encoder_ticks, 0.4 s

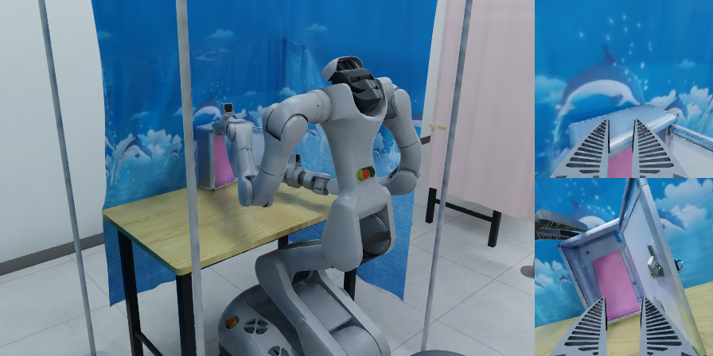R joints -90 -21 -20 -106 32 13 -9, 579 -120 106, 98 20 -1, 18 -92 -35, 59. L joints 55 6 20 -119 -15 49 4, 709 -23 293, 91 -39 -16, -40 -92 0, 40. Camera -1007 1163 801, 72 -61 -34, -65 -76 0
1028,1808,1817,837,2415,2195,1945,59,2671,2111,2273,696,1882,2611,2099,40

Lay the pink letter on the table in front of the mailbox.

1137,1846,1751,917,2262,2160,1866,98,2675,2113,2274,701,1880,2633,2100,40
